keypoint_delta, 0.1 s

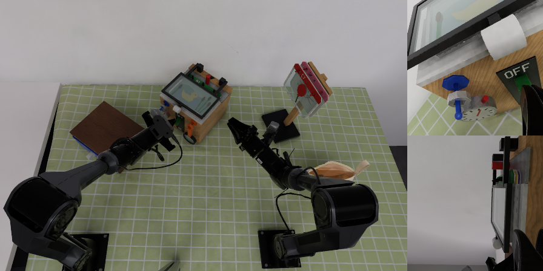R 143 667 375, -63 0 78, 1 100 0, 13. L -53 716 398, 55 42 73, 62 38 -68, 0. Camera 851, 7 90 44, 100 -7 0

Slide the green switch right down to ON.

R500500500500496500500505500 L509516515500498499500498499
